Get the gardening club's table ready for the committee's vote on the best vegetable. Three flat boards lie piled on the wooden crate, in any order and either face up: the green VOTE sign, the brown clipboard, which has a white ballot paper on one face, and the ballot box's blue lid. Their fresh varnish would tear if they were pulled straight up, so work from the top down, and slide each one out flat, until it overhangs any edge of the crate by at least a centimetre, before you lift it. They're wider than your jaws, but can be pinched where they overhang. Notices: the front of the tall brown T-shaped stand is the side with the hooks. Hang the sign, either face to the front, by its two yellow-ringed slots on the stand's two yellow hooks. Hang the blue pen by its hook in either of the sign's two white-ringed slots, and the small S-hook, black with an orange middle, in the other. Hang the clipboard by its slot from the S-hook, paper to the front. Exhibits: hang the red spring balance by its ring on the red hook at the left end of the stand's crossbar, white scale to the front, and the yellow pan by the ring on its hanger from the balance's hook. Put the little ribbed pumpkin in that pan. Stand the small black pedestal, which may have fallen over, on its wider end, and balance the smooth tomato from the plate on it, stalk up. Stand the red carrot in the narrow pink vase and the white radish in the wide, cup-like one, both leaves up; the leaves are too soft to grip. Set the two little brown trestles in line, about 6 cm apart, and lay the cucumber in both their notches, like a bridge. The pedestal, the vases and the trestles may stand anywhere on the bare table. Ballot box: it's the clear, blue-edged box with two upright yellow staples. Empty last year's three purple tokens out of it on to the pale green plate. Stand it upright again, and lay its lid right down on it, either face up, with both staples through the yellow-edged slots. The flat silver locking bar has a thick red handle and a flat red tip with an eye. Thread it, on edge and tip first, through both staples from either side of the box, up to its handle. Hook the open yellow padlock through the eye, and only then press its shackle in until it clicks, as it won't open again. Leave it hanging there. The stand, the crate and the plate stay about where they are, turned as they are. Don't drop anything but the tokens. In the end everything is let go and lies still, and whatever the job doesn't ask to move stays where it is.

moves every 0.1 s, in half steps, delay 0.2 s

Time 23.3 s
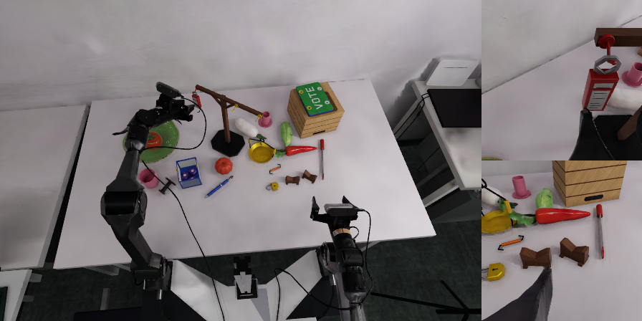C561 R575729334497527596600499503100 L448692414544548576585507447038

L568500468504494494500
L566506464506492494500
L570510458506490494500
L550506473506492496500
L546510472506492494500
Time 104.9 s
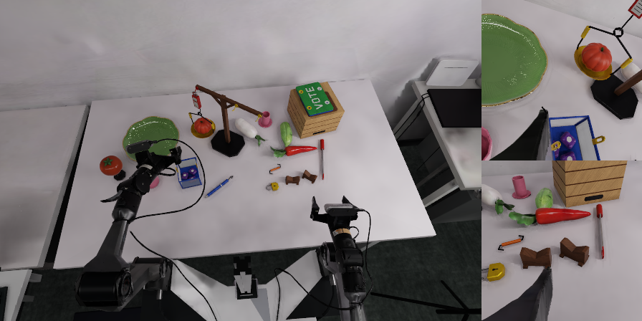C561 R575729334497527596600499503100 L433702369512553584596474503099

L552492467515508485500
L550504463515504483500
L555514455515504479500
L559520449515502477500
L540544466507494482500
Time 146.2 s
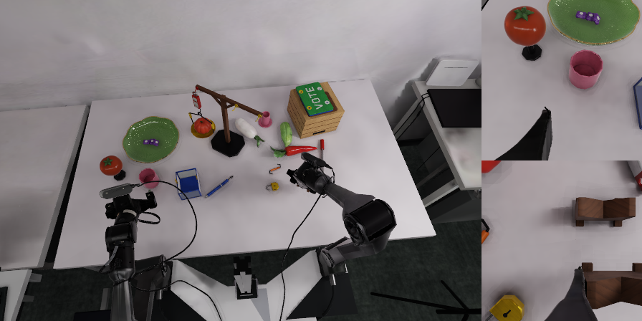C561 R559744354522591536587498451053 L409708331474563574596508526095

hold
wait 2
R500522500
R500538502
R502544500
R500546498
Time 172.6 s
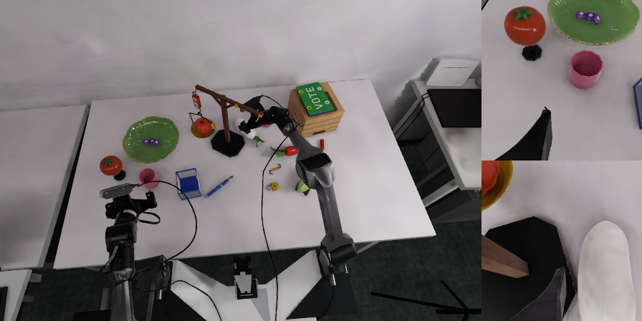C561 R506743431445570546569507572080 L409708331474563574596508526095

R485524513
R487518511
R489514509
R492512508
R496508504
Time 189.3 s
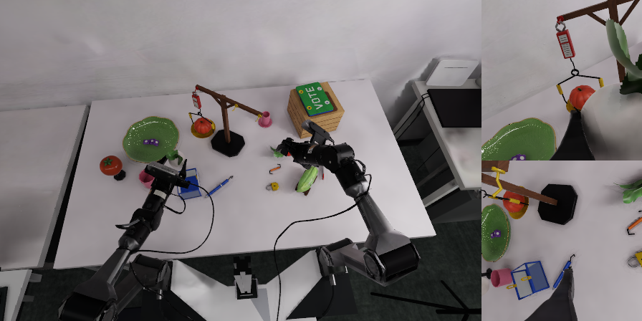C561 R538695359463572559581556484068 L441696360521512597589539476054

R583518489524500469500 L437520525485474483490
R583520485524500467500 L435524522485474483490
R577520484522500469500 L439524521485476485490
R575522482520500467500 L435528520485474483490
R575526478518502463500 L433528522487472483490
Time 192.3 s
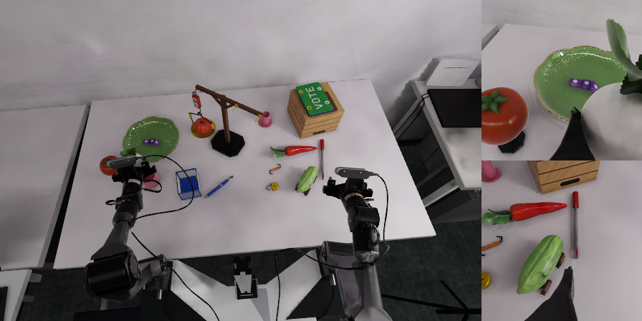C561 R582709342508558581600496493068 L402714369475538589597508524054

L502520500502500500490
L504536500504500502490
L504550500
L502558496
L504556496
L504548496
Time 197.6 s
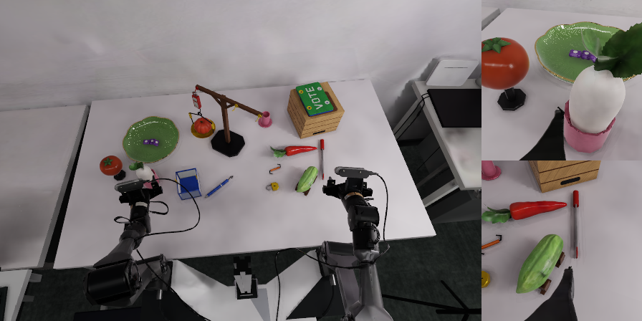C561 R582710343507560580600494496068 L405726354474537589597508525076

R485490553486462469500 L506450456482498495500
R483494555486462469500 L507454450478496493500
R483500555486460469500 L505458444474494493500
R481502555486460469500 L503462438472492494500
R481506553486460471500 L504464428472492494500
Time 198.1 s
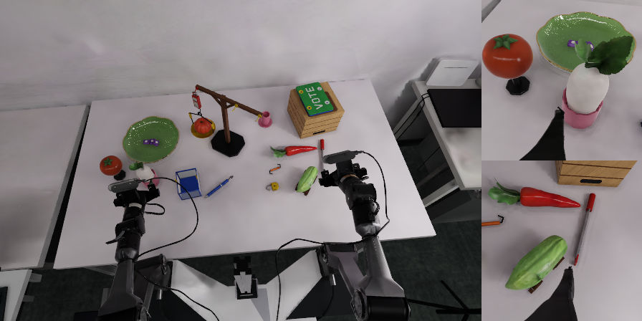C561 R580708354500568574595476522068 L407717345476549584597507524076

R479506551485462473500 L508464420474492495500
R484506537489472479500 L509470438482496495500
R482510537489470479500 L506480464490496495500
R480514541489466477500 L501488488
R475518549487460475500 L498490498
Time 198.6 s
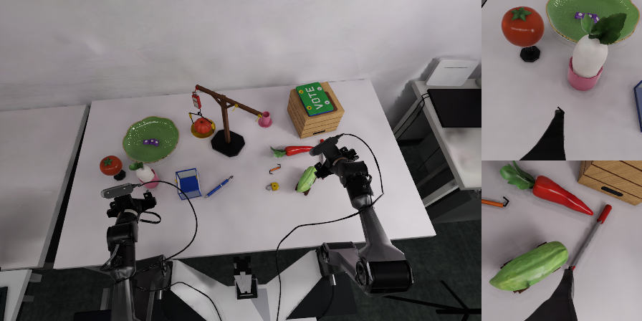C561 R576710365495575566581464547068 L409710332475562574596508526076

R473522553487458473500 L498488502
R471526552487458473500 L498486502
R469528552487456473500 L496486502
R469532550487456475500 L498490502
R467534548487456475500 L498494500
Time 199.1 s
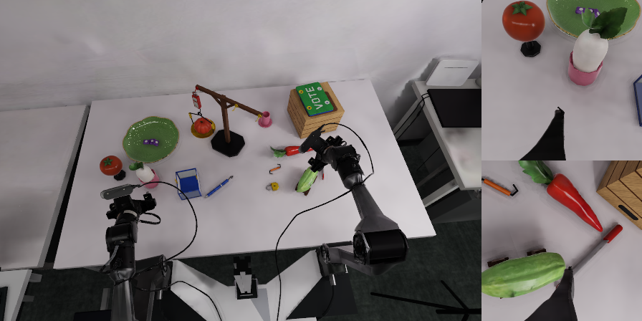C561 R570714376492582557559458569068 L409709331475564573596508526076

R465540546485456477500
R464542544485456477500
R464546544487456477500
R464548542487456477500
R464548536489458479500
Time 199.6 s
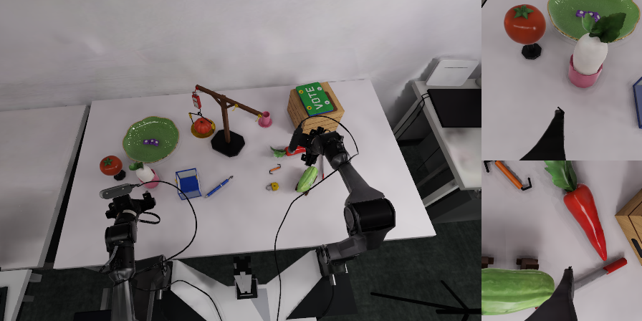C561 R563722388489588546528458587068 L409708331475563573596508527076

R468542530489462481500
R475534525491468485500
R485520515495480490500
R487516509496484492500
R488516507496486494500
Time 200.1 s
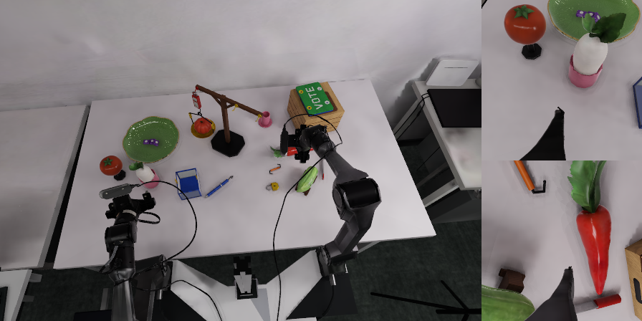C561 R555731395489592537499463593068 L409708331475563573596508527076

R487516509496484494500
R489514509496486494500
R489512509496488496500
R489510509496488496500
R490510507496488496500
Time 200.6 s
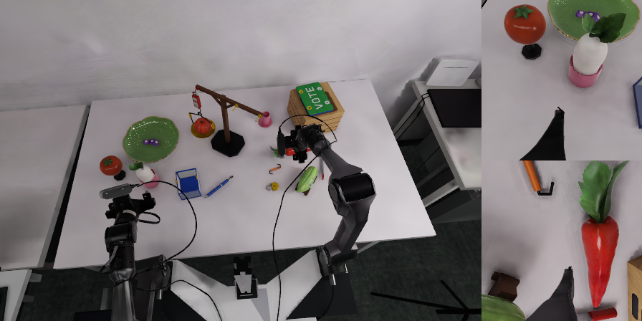C561 R553735397490594533489466593068 L409708331475563573596508527076

R490510505496490496500
R494506502496494498500
R496502500
hold
hold
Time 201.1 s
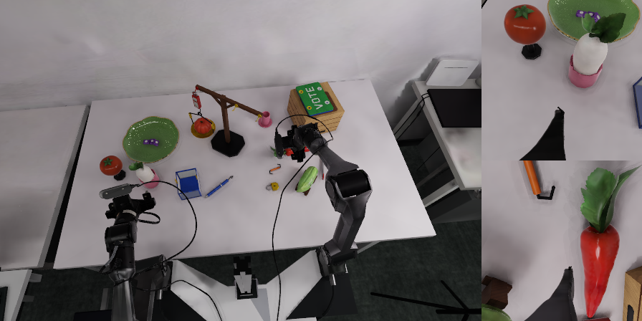C561 R551737399490594531483467593068 L409708331475563573596508527076

hold
R500524508
R501544516
R501548518
R501542520
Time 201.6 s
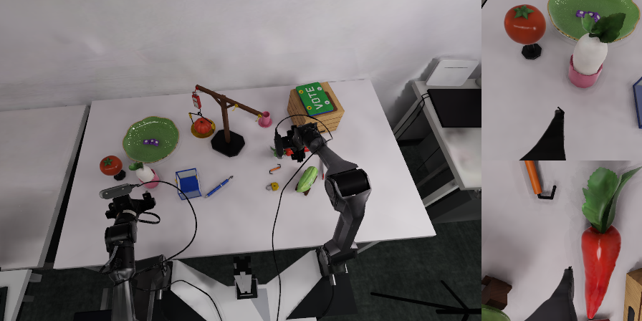C561 R551739399490595530482469593068 L409708331475563573596508527076

R501534518
R503530516
R505526514
R505522514
R505518512
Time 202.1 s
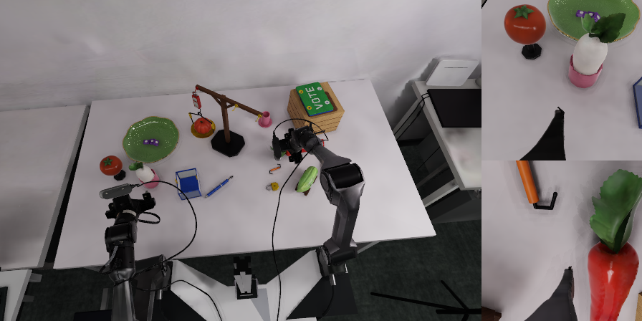C561 R550747402490595529481469593068 L409708331475563573596508527076

R505516512
R507514512
R507514514
R507508512
R505502510
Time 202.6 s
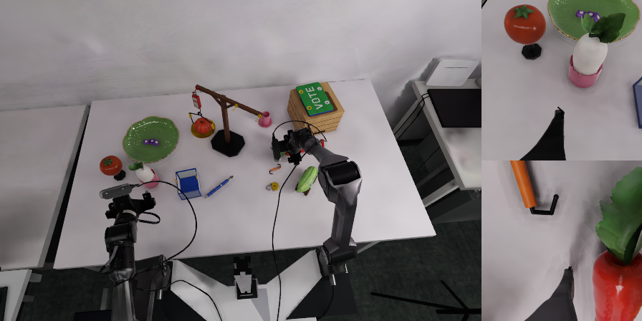C561 R550752403490595529481470594068 L409708331475563573596508527076

R506498508
R506496508504502500492
R506496508504502500492
R506496508504502500485
R504498506504502500485
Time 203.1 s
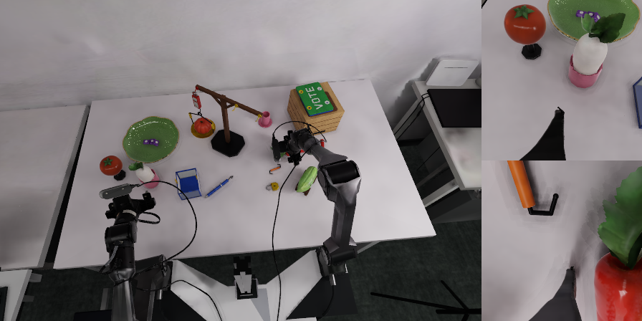C561 R550753403490595529481470593063 L409708331475563573596508527076

R504498504502502500485
R502500502502502500485
R502500498500502500485
R500500498500500500485
R500500498500500500485
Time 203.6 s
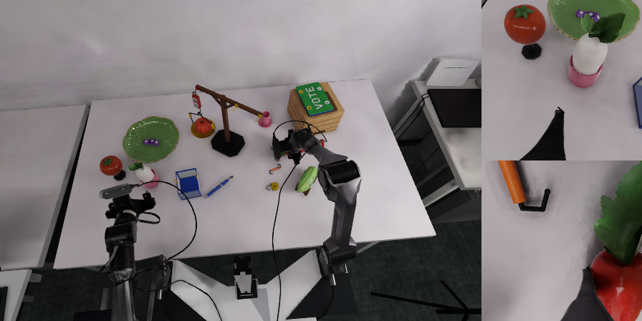C561 R551753404490595531482468593041 L409708331475563573596508527076

R500500498500500500485
R500502498500500500492
R500500498500500500492
R500500498500500500492
hold
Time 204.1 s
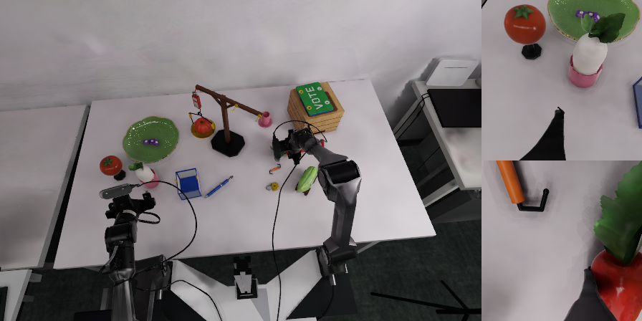C561 R551753405490595531482468593039 L409708331475563573596508527076

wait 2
R500484498
R500468498
R498444498
R498422502
R491396514508506506490
R487382519511512511490
R485368523515520517490
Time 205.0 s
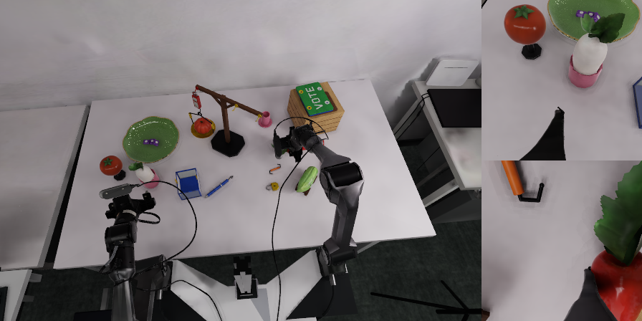C561 R551747404491595531482468593039 L409708331475563573596508527076

R483360525519526519490
R483356521521530523490
R481356519523532527490
R481366519522530529490
R477374519524530531490
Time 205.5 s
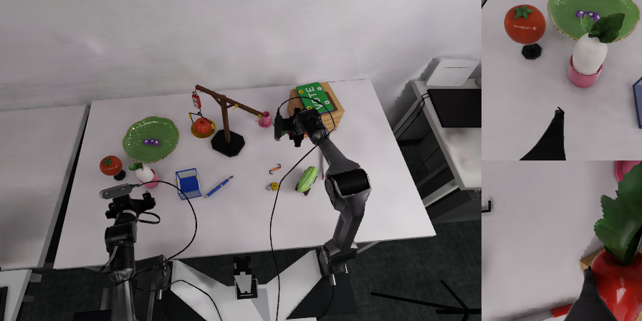C561 R550722409488590542498457590039 L409708331475563573596508527076

R475386519524528533490
R473396521524526535490
R471408524524526537490
R468416530524524537490
R466426538526522539490
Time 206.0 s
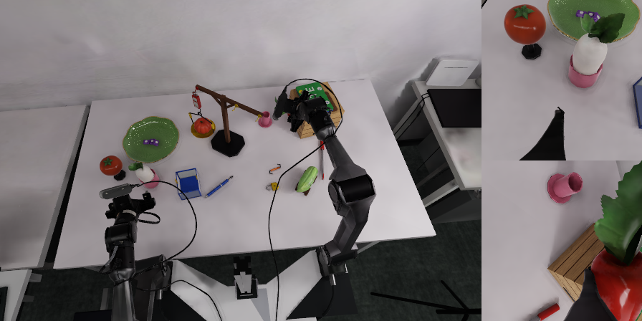C561 R549699413483578561529445578039 L409708331475563573596508527076

R464434542526522539490
R461448548526520541490
R459458552526518543490
R459474558524518543490
R457484560524516545490
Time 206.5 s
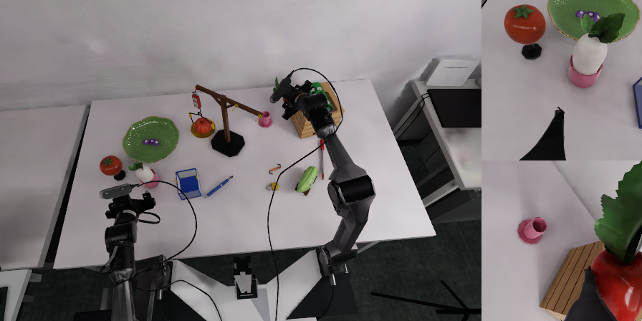C561 R545688420478562575555444562039 L409708331475563573596508527076

R457498562522514545490
R457506562522514545490
R457518560520512545490
R457524558519510547490
R459530554520508545490
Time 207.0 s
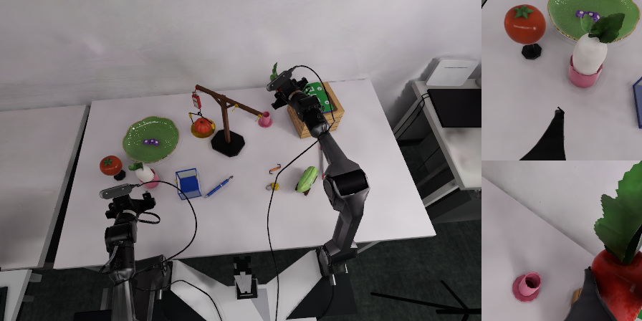C561 R539689431473543586577456546039 L409708331475563573596508527076

R461536552519508547490
R464540544520506545490
R468538534518506541490
R473530527514504535490
R481512517511502523490
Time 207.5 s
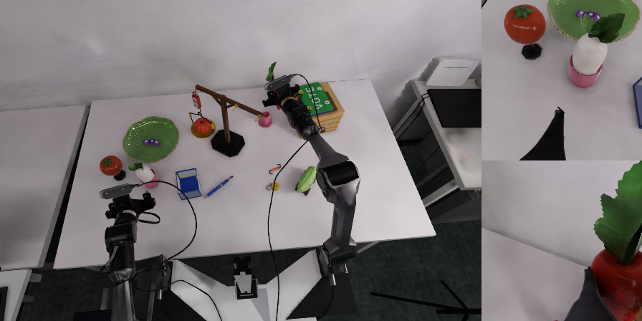C561 R532700441469524592590476536039 L409708331475563573596508527076

R483508513509502517490
R485508509509500515490
R485512509509500515490
R486514507507500514490
R486512507507500512490
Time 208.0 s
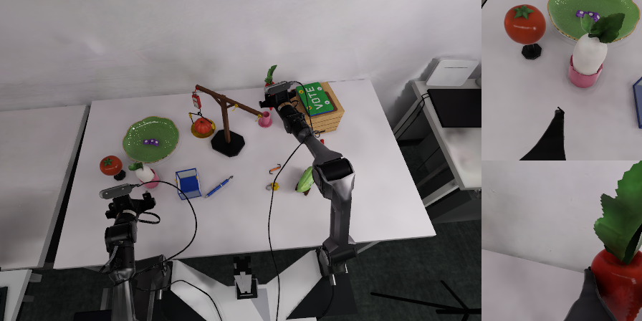C561 R530706444469515594594488533039 L409708331475563573596508527076

R486510505505498510490
R486510505505498510490
R486508505506500508490
R488504503506500506490
R490498501
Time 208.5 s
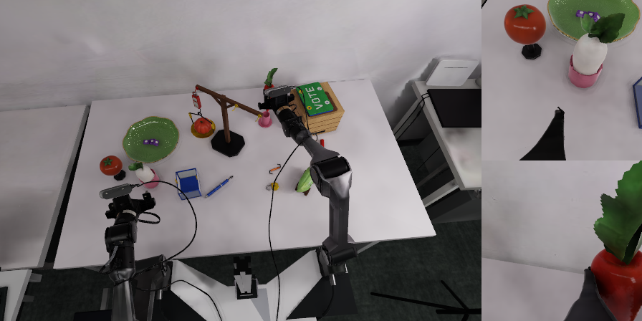C561 R529710445469510594595496532039 L409708331475563573596508527076

R492496502
R492494502
R492494502
R494496502
R496496502
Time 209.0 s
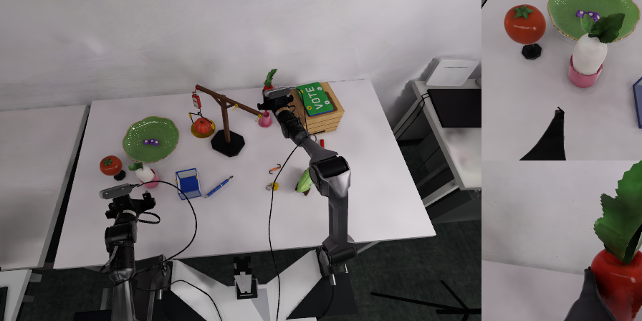C561 R528710445469508595595497532039 L409708331475563573596508527076

R498494502
R500494502
R500494502
hold
hold
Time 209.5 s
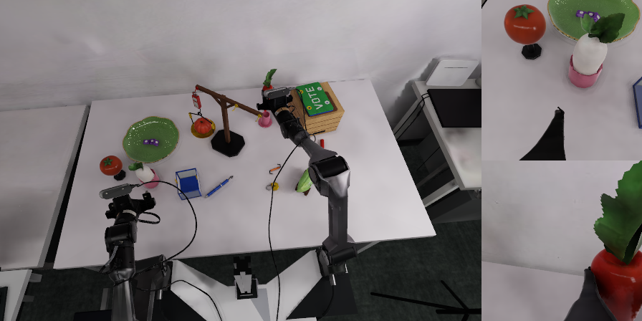C561 R527710445469508595595497532039 L409708331475563573596508527076

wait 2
R502518500498500498490
R502534498
R502552498
R502562498498500496490
R502564498
R502558498
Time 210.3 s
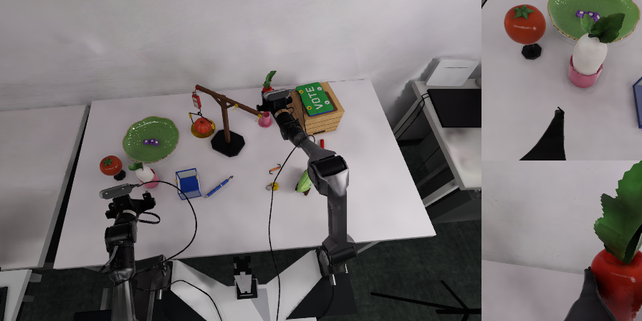C561 R527714445469507595595497532039 L409708331475563573596508527076

R502546498
R502538498
R502530496
R502528496
R502524496
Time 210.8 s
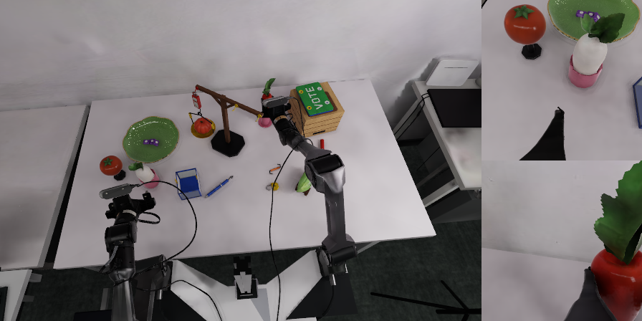C561 R527723445469508595595496532039 L409708331475563573596508527076

R502524496
R502526496
R502526498
R502522498
R502516496
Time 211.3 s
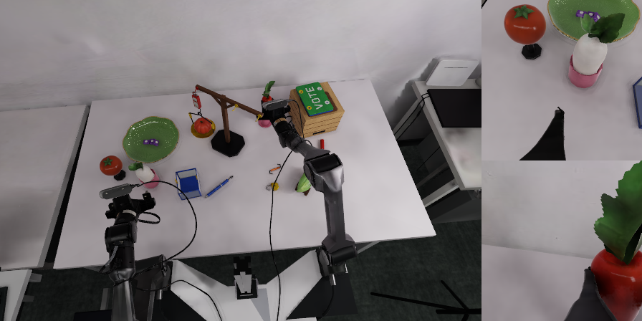C561 R527727445469508595595496532039 L409708331475563573596508527076

R502510496
R502508496
R502508496
R502508496
R500506496
hold
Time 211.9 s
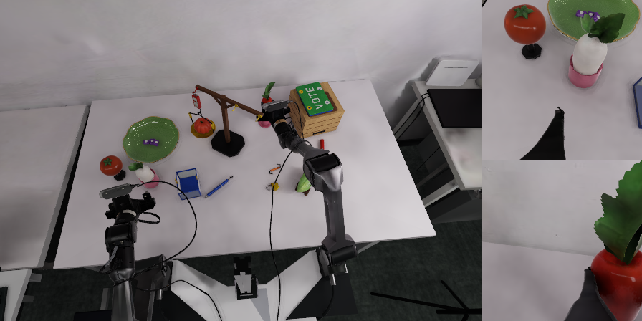C561 R528728445469508595595496532039 L409708331475563573596508527076

hold
hold
R500498500500500500524
R500498500500500500524
R500498500500500500515
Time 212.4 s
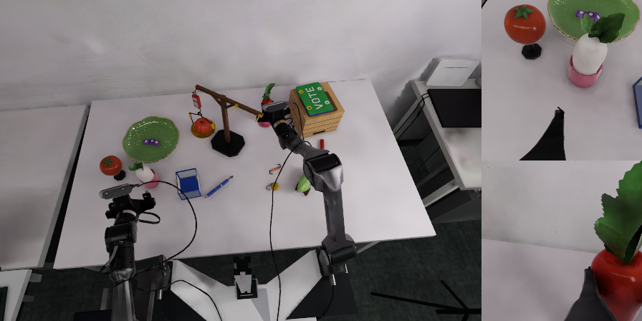C561 R528729445469509595595496532042 L409708331475563573596508527076

hold
hold
hold
hold
R503496488
